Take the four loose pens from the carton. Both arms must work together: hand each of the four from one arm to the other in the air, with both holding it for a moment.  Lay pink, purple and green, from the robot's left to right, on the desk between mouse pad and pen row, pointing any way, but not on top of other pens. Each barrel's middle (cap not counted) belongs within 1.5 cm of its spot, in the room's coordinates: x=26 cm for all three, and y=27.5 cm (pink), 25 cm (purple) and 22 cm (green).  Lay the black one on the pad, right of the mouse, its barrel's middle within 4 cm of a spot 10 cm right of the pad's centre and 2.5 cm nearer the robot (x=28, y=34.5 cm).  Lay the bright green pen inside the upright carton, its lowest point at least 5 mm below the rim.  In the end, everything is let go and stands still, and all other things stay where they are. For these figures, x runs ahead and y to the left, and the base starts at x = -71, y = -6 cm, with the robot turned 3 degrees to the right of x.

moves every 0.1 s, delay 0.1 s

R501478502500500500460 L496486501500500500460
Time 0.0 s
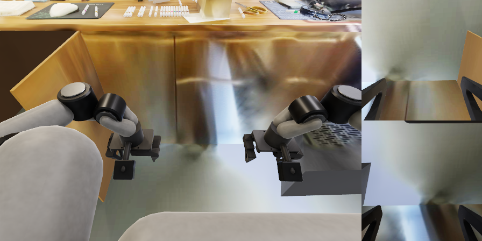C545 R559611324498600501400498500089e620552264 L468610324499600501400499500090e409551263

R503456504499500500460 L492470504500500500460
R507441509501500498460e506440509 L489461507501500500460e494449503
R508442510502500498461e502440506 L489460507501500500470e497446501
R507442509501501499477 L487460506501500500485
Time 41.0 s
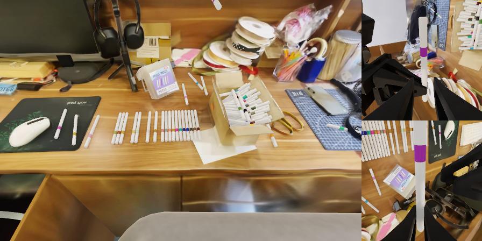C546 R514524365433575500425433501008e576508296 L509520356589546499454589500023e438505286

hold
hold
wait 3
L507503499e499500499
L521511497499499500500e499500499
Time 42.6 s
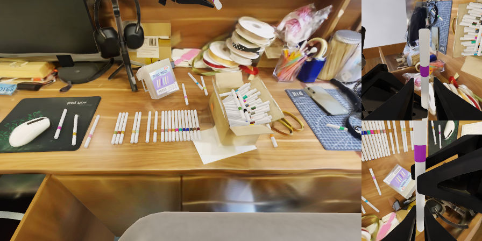C546 R514524365433575500425433501008e576507295 L516524354589545499455589499023e437506286

hold
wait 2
L500499500500499500477
L500499500500499500477
L500499500500500500490
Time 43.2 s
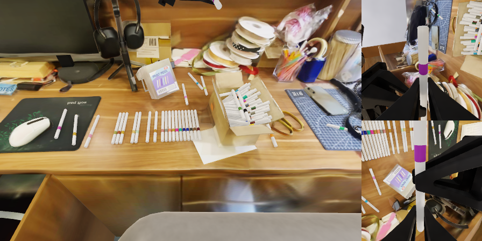C546 R514524365433575500425433501008e576507295 L516524355589545499455589499009e437506286

L499499500500500500492
L500499499500500500492
L500499499500500500492
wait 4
R500499500500500500514
R500499500500500500509
R500500500500500500507
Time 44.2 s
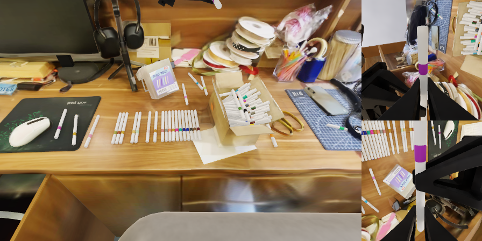C546 R514524365433575500425433501013e576507295 L516524355589545500455589498008e437505286

L502499499
L502499499
L502499499
L502499499
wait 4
L497504501501500501492e499502501
L489518502501500505492e494506501
L476536503500500509492e488513501
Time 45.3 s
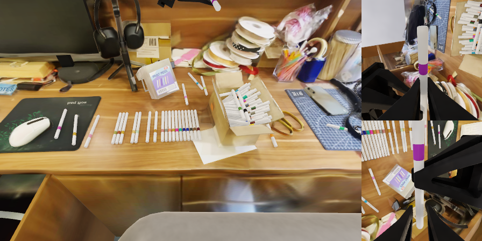C546 R514524365433574500426433501017e576507295 L516526355588547500453588499008e436506285

L460556505500499515492e482520500
L447572504500498520492e477525498
L437580501500498523492e475527495
L427586498499498526492e474529492
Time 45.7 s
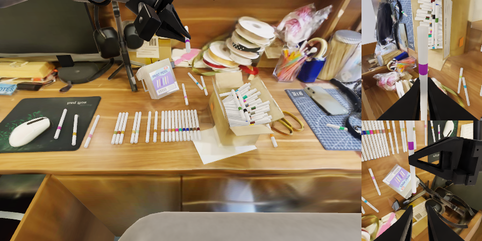C546 R514524365433574500426433501017e576507295 L500548356575566502434575500008e430514285

L419589494498497528492e475530490
L414587489498498530492e476528487
L411581484497498531492e479526486
L414570481497498529492e481522485
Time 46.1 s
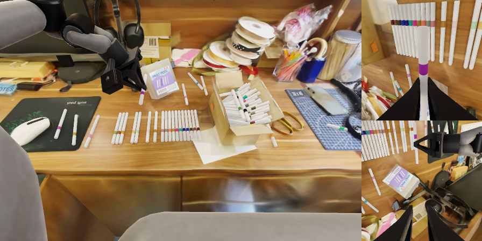C546 R514524365433574500426433501017e576507295 L468582354542591504409542498008e421525281

L420558479496499527492e484518485
L430544479496500524492e488514487
L447530483497500518492e491510490
L468517488498500511492e494506493
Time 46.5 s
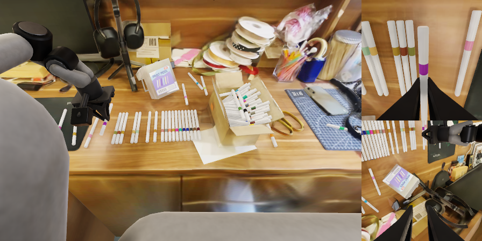C546 R514524365433574500426433501017e576507295 L439604348507600501400507496008e415532277

L485507494499501505492e497502497
L495502497
L498500498
L499499498
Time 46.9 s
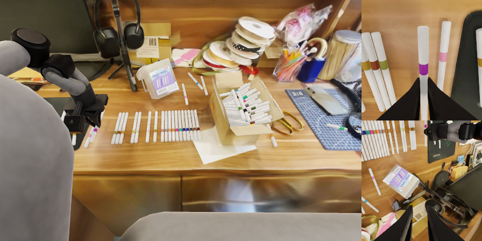C546 R514524365433574500426433501017e576507295 L433607346500600500400500496008e414533275

L498499498
L498499498
hold
hold
hold
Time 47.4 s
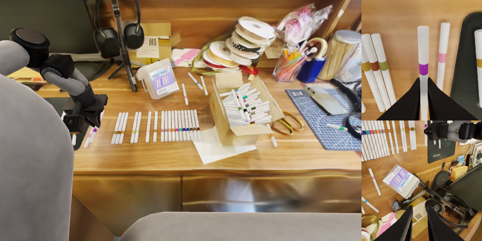C546 R514524365433574500426433501017e576508296 L433607345500600499400500497008e414533275

hold
R501504501500500498500e499500501
R504518502500500494500e500502501
R508538502499500488500e502505502
R512555502498500483500e504508503
R517567501498500480500e505511503
R523574500498500478500e506512503
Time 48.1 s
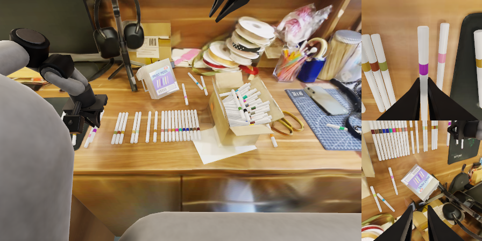C546 R518540366448586500414448501017e577509296 L433607345500600499400500497008e414533275

R528573498499499477500e507512502
R531570496500498478500e507512502
R532564495500497479500e506512502
R532556495500496481500e505511502
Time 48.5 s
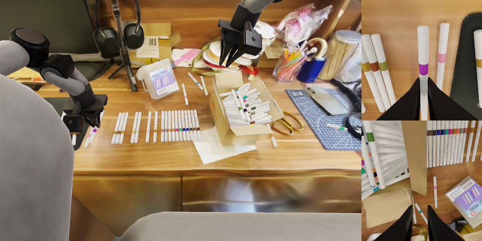C546 R530569365478598499402478499017e579514297 L433607345500600499400500497008e414533275

R527545495501496484500e505509501
R520533496501497489500e504507500
R512519497501498494500e503504500
R505507499e501502500
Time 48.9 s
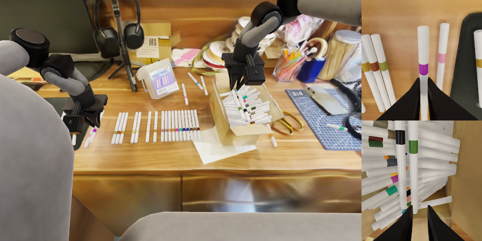C546 R540585364498600500400498495017e581518297 L433607345500600499400500497008e414533275

hold
hold
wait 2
R500503500 L500502501
R500504500499501499500 L500504501
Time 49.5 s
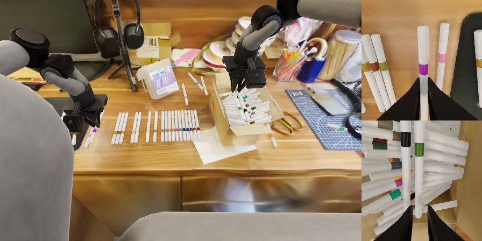C546 R541586364500600500400500494017e581518297 L432607345499600499400499497008e414533275

R499504500 L501506500
R499503500 L502507499
R499504500500501500500 L502506500
R499504500 L502505501
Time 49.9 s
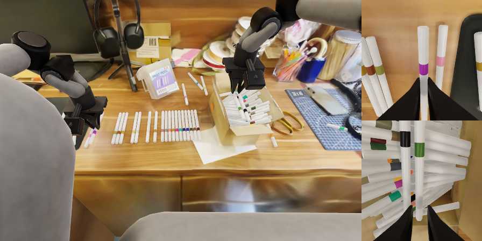C546 R541588364500600500400500496017e581518298 L432609345499600499400499497008e414534275

R499503500 L501504501
R498503499 L502504502
R499504500 L502505502
R498504499 L502505502
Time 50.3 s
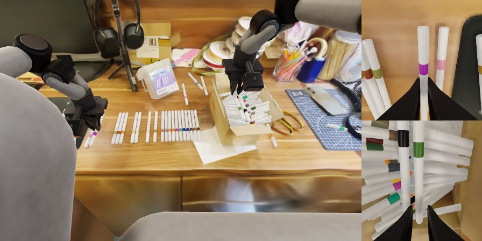C546 R541589364500600500400500496017e581519298 L432610345499600499400499497008e414535275

R499505499 L503505501
R498504500 L503504502e502497502
R499504500 L502504502e502496502
R499503500 L501503502
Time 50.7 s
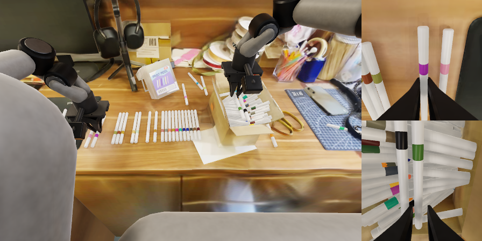C546 R541591364500600500400500496017e582520298 L433612344500600498400500498008e414535275

R499502500 L500501503
R498501500 L501501502
R498501500 L500501502
R498501500
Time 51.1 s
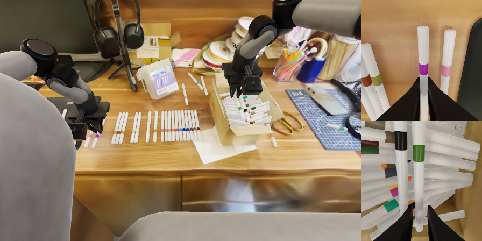C546 R541592364500600500400500496017e582520298 L433613345499600499400499498008e414535276

L501500502
L501500502
hold
hold
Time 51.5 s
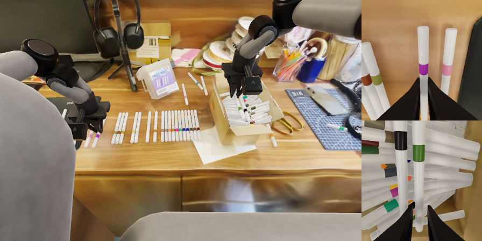C546 R541592364500600500400500496017e582520298 L433613345500600499400499498008e414535276

hold
hold
R500500500500501500484 L500500500500499500514
R500500500500501500484 L500500500500499499511
R499500499500500501493 L500499500500500500509
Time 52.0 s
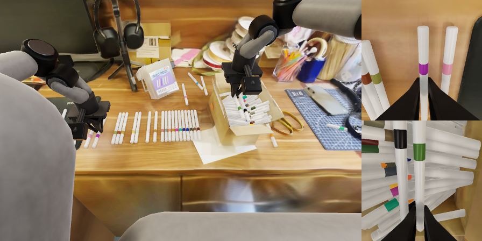C546 R541592364500600501400500497008e582520298 L433613345500600500400500497014e414535276

R499500498500500501493
R498500498499500501493
hold
R501494499 L500489500
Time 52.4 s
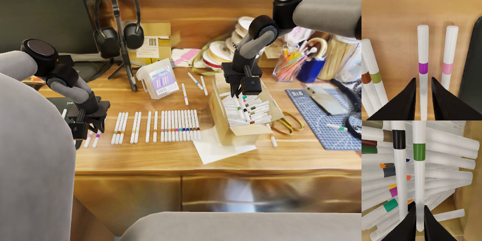C546 R541592364500600501400500497008e582520298 L433613346500600500400500497019e414535276

R500488499 L500478500
R501476501500500503493 L506459501500500493506
R501466503501500507493 L511446503501500488506
R502460504502501509493 L519445504501500486500
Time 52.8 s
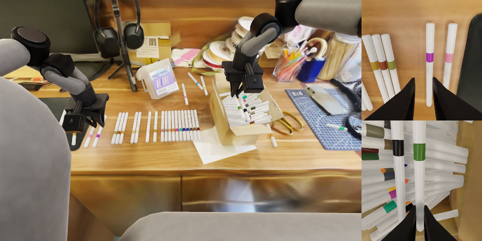C546 R539588362495600498400495496008e582519297 L435603345506600499400506497022e415531276

R505460505502502509493 L529448505501501485500
R504462504501502509493 L537453505501501485500
R500461503501502510493 L541455507501501485500
R496461503502501509493 L541456507501501485500
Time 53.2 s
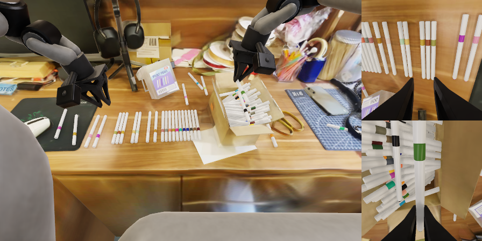C546 R539575363481598497402481497008e583515295 L447584347528596499404528497024e418522276

R494461504502501509493 L540456506502501485500
R489461504501501509493 L541456505502501485500
R485462504501501509493 L541456506501501485500
R480462502502500509493e497494500 L541457507501501485500
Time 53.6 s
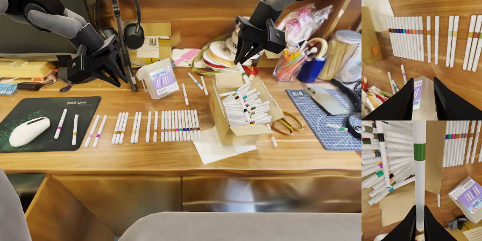C546 R536562364467594498406467499008e582512294 L463567349548588500412548498024e422516278

R480462502502500509493e498495500 L542456507501501485500
R481464501501500510493 L542456506501500484500
R484466502500501509493 L542456506501500484500
R483464502501501509493 L542457506501501484500
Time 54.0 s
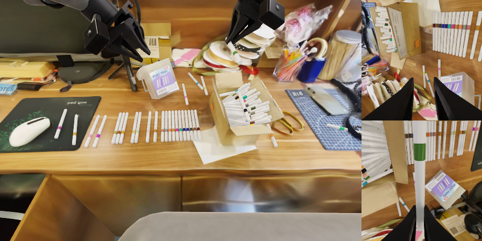C546 R528548364454589498411454499008e580510294 L480550351565576500424565499024e426512280

R481461502501501509493 L542457506500501485500
R480460502501501510493 L541457506500500485500
R481462502501501510493 L542456505501500484500
R482463502501500509493 L542457505501501484500
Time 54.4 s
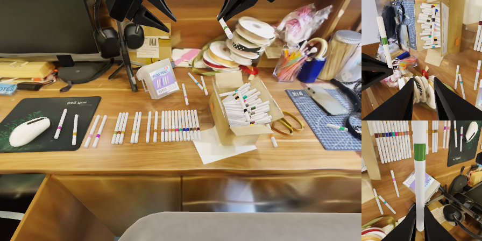C546 R520535364441581499419441500008e578508295 L496534354580560501440580499024e430511283

R482463502501501509493 L543457503500502484500
R488476501501501505493 L527473502500501490500e504504508
R495488500 L509489500500501497500e499504503
R500493500
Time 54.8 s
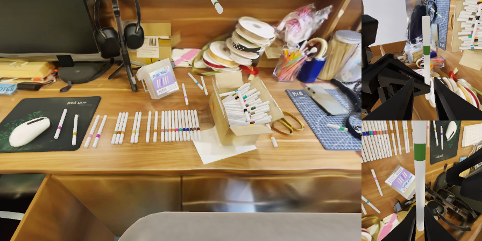C546 R514526365434575499425434500008e576507296 L510520355589546499454589502024e432511286

R500494501 L498503501
R500493501
R500494501
R500495500
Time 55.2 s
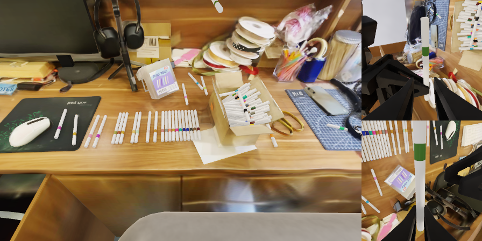C546 R514525365434575499425434500008e576507296 L509520355589546499454589501024e432511287

R500496500
R500497500
hold
hold
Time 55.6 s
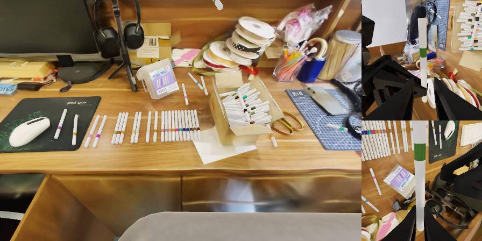C546 R514524365434575500425434500008e576507295 L509520355589546499454589501024e432511287

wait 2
L507504500500499500500e499500499
L521511498499498500500e498501499
L525514496e499502500
L514510497e500501501
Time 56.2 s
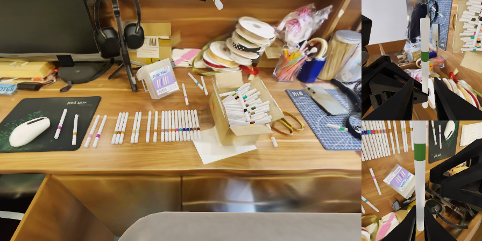C546 R514524365434575500425434500008e576507295 L514522355589545500455589499024e432512286

L503503501
hold
hold
hold
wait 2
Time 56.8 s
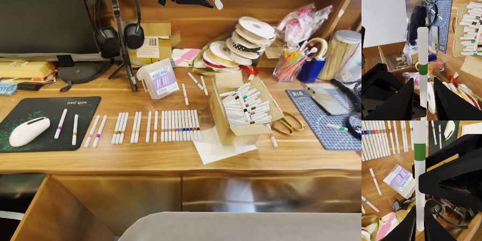C546 R514524365434575500425434500008e576507295 L516524354589546500454589499024e432512287

hold
hold
L501499500500499500476
L501499500500499500476
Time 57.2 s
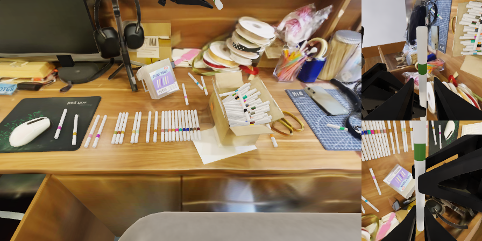C546 R514524365434575500425434500008e576507295 L516524354589545500455589499017e432512287

L500500499500500500490
L499501499500500500492
L500500499500500500492
L500499499500500500492
